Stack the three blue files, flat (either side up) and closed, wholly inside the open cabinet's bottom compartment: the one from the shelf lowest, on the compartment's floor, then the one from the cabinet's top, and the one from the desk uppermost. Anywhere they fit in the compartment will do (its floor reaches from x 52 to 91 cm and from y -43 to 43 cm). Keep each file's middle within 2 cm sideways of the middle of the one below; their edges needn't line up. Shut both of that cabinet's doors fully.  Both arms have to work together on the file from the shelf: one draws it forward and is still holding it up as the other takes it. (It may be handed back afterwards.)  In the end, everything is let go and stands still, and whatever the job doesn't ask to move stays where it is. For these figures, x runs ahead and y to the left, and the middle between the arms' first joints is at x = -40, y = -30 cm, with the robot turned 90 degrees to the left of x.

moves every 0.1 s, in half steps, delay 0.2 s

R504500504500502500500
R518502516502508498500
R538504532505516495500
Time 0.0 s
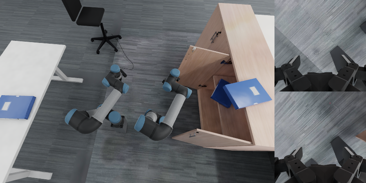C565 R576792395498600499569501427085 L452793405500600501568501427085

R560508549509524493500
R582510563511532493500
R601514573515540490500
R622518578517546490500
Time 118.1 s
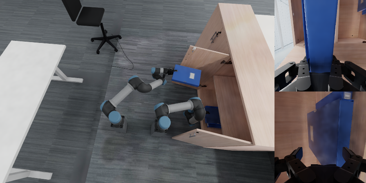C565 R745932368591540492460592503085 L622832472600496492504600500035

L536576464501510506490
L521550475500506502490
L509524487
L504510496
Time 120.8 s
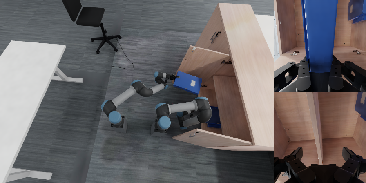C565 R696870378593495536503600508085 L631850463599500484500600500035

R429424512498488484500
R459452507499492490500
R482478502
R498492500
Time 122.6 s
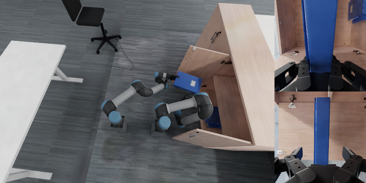C565 R652850414546499589502600501085 L631850463599500484500600500035

R493498505
hold
hold
hold
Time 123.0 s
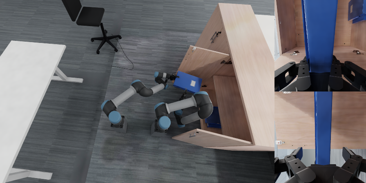C565 R646849418537500593500600500085 L631850463599500484500600500035

hold
R505500509
R508500519
R511500525
R509500521
R508500519
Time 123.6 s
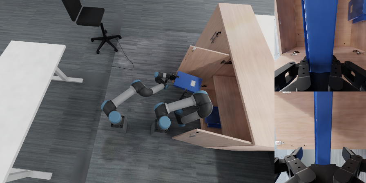C565 R647849420537501593500600499085 L631850463599500484500600500035

R508498519
R508498519
R508498515
R508500513
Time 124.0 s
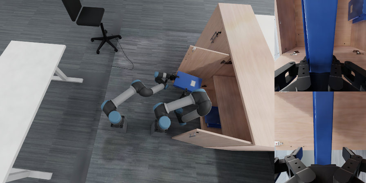C565 R648849423537501593499600499085 L631850463599500484500600500035

R508500513
R505500511
R503498510
R503498510
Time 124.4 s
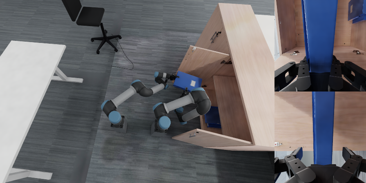C565 R649850426537501593500600499085 L631850463599500484500600500035

R505498509
R505498509
R505498507
R503498508
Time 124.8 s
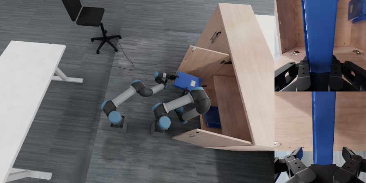C565 R650850427537501593500600499085 L631850463599500484500600500035

R503500506
R503500506
R505498505
R505498507
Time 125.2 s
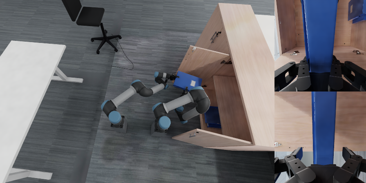C565 R650849428537501593500600499085 L631850463599500484500600500035

R503498508
R503500508
R503500506
R505500505
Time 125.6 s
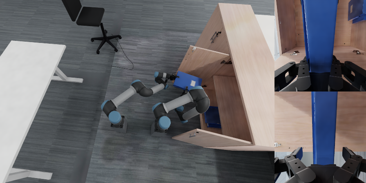C565 R651849429537501593500600499085 L631850463599500484500600500035

R503498506
R503498506
R502498504502500500460
R502500504502500500460
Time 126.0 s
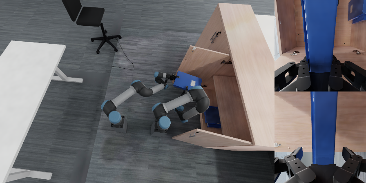C565 R651849430537501593500600499085 L631850463599500484500600500035

R502500502500500500460
R500500502500500500460
R500500500500500500460
R500500500500502500460
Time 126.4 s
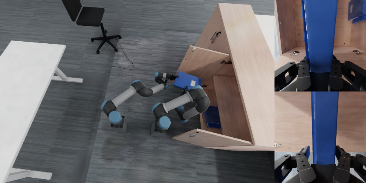C565 R651849430537500593500600500043 L631850463599500484500600500035

R500502500500500500466 L502500500500500500467
R500500500500500500466 L502500500500500500467
R500500500500500500466 L500500500500500500467
hold
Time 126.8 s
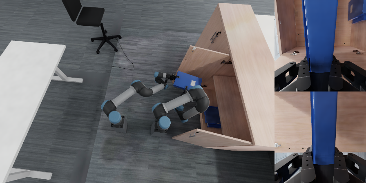C565 R651849430537500593500600500034 L631850463599500484500600500033

hold
hold
hold
hold
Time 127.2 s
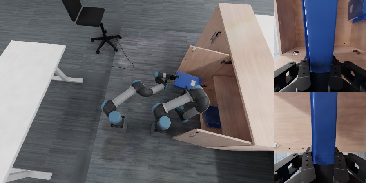C565 R651849430538500593500600500034 L631850463599500484500600500033

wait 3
L500500500500500500540
L500500500500500500540
L500500500500500500540
R500500500500500500464 L500500500500500500540
R500500500500500500465 L500500500500500500533
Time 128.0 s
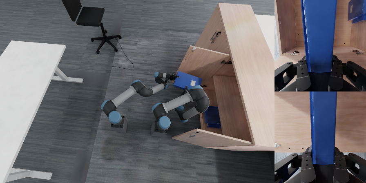C565 R651849430537500593500600500036 L631850463599500484500600500047

R500500500500500500465 L500500500500500500521
L500500500500500500510
hold
hold
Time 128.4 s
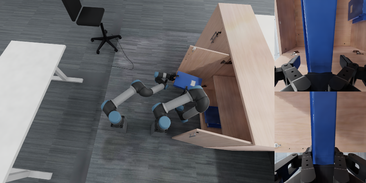C565 R651849430537500593500600500035 L631850463599500484500600500085

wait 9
L496498504
L484496516500496500500
L462492533500492500500
L437486550500488500500
L415478562500484500500
L393472571500482500500
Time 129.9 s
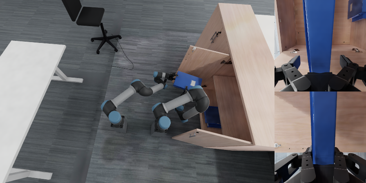C565 R651849430537500593500600500035 L627850466599500487500600500085

L372468573500478500500
L355464569502476500500
L340460563502474498500
L327456552502474498500
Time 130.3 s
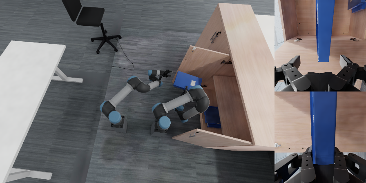C565 R651849430537500593500600500035 L604846480600501500499600499085

L318454541500474498500
L314452526500472500500
L314450512502472500500
L318450495502474500500
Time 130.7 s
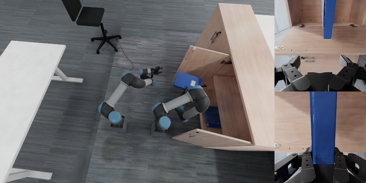C565 R651849430537500593500600500035 L577840487599501515500600499085

L327450484502476500500
L338454475500476500500
L356456471502478498500
L375462466502482498500
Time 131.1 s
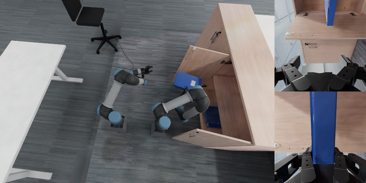C565 R651849430537500593500600500035 L544832485595501530499600499085

L400468469502486498500
L425474475500488500500
L454482485500492500500
L477490493
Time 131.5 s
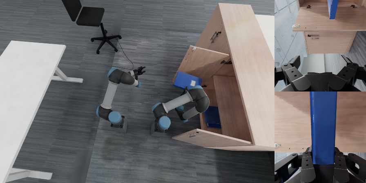C565 R651849430537500593500600500035 L522826479591500541500600500085

L492494501
L496496502
L496496502
L496496500
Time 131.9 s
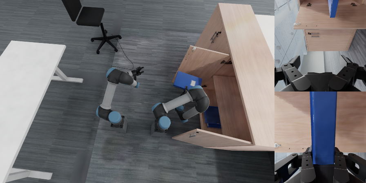C565 R651849430537500593500600500035 L519825478591500542500600499085

L496496500
L498496500
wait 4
R506504499500502500490
R520518500500510500490
R540540497498520502490
R557562491498530504490
R569580484496536504490
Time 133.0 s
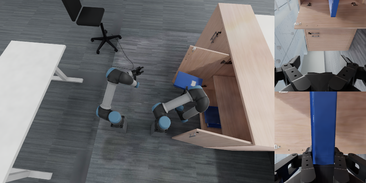C565 R654851430541500591500600500035 L519825478590500543500600500085

R572594476496542504490
R569602468495546505490
R560606459495548505490
R549604454495546505490
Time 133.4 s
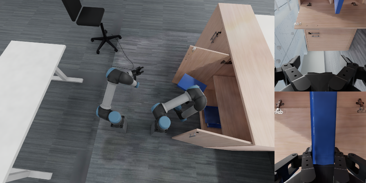C565 R666865427561503579497600498035 L519825478590500543500600500085

R539596451495542505490
R527584453496536502490
R515566460496528502490
R507544473498516502490
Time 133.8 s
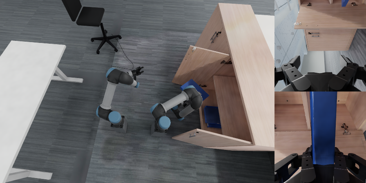C565 R675882419581507559494600496035 L519825478590500543500600500085

R503520488498506502490
R500508498
R500504500
R500504500
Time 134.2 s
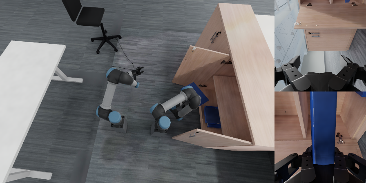C565 R676889414586509550493600496035 L519825478590500543500600500085

R500504498
R500504498
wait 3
R511508495500504500490
R544528483500512500490
R590554463500522498490
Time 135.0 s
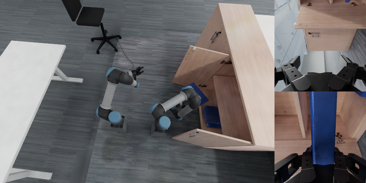C565 R676890414586509550492600496035 L519825478590500543500600500085

R630580441500532498490
R655596417500540498490
R667602396500544498490
R669602380502548498490
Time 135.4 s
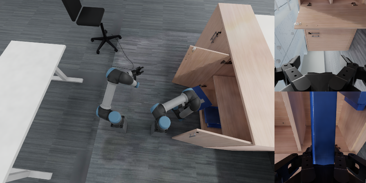C565 R693900407593508537493600497035 L519825478590500543500600500085

R658596371502546498490
R636584371502544498490
R609570381500538498490
R581550402500530498490
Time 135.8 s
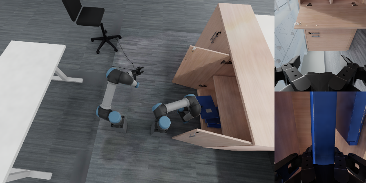C565 R723918386599506509494600499035 L519825478590500543500600500085

R549532436500520500490
R521514471500508500490
R503504494
hold
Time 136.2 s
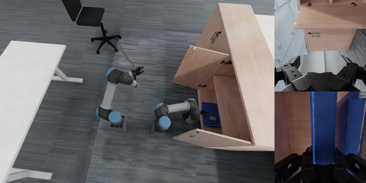C565 R737926369599505491495600500035 L519825478590500543500600500085

hold
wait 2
R506510499
R510522499
R510522499
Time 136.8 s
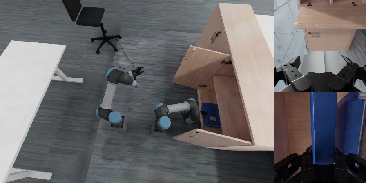C565 R737927369599505491495600500035 L519825478590500543500600500085

R508522499
R510524499
R508522499
R506516499501500506540
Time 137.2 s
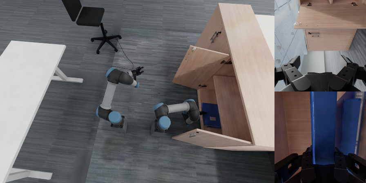C565 R739931369599505491495600500035 L519825478590500543500600500085

R506514499501500512540
R508512499502500514540
R508508501501500512540
R506500501501500508532
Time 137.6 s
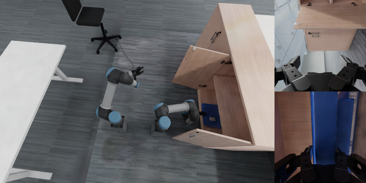C565 R740934369599510491490600501047 L519825478590500543500600500085

R504498502500500504521
R492496501500500504509
R480496502501500506500
R470496503501500508500
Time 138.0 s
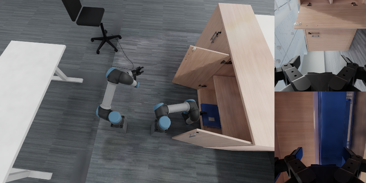C565 R740935369599515491486599501085 L519825478590500543500600500085

R480494504
R480494504501500506500
R476494505501500508500
R468494506501500510500
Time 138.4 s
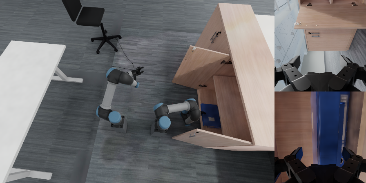C565 R736936369598519491481598501085 L519825478590500543500600500085

R481494506501500506500
R491482505501498510500
R496472502502498514500
R496470502502498514500
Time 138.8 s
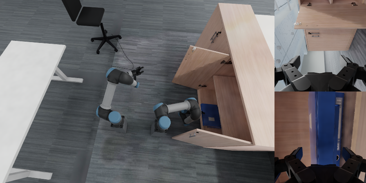C565 R731935369597524491476597502085 L519825478590500543500600500085

R500470502501500512500
R504470502502500514500
R506464499502500516500
R506472499501500512500
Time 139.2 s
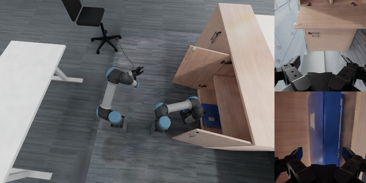C565 R730931369594533492468595502085 L519825478590500543500600500085

R516478498501500508500
R524484499501500506500
R532486498
R534492498
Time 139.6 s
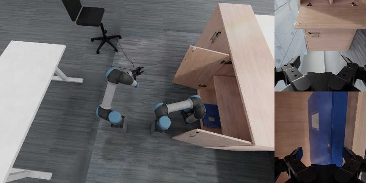C565 R731927369592539492461592503085 L519825478590500543500600500085

R528494499
R528496499
R528496499
R526496499
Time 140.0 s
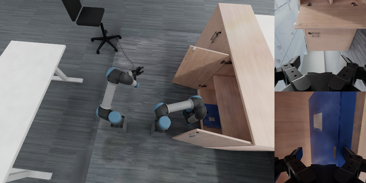C565 R736926369591541492460591503085 L519825478590500543500600500085

R526498499
R530498499
R528498499
R524500497
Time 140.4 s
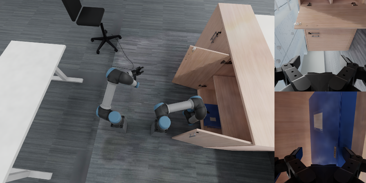C565 R741926368591540492460591503085 L519825478590500543500600500085

R526502497
R524502497
R524502499
R526502499
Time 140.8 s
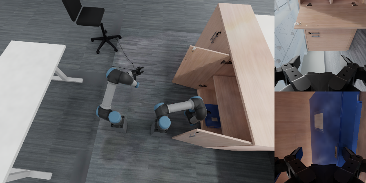C565 R746925368591540492460592503085 L519825478590500543500600500085

R524502497
R524504497
R526504497
R524504497
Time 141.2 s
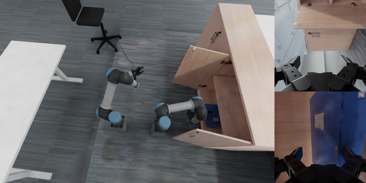C565 R750925368591540492460592503085 L519825478590500543500600500085

R522504497
R522504497
R524504499
R520504498
